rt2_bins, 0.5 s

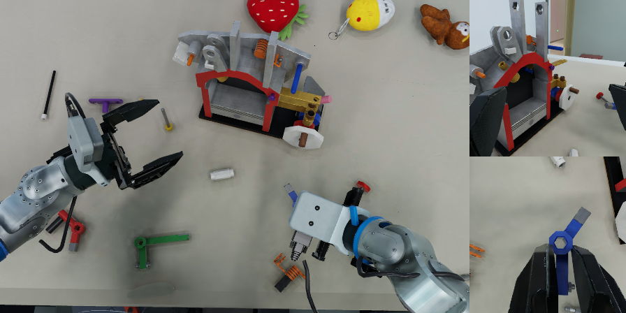R 222 -149 78, 47 47 -75, 88 -36 33, 17. L 306 55 180, 45 -89 10, -89 -45 1, 81. Camera 80 -42 663, 36 0 -93, 0 -100 0

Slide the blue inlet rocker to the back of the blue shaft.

0 149 134 151 105 57 136 255 128 128 128 128 128 128 1
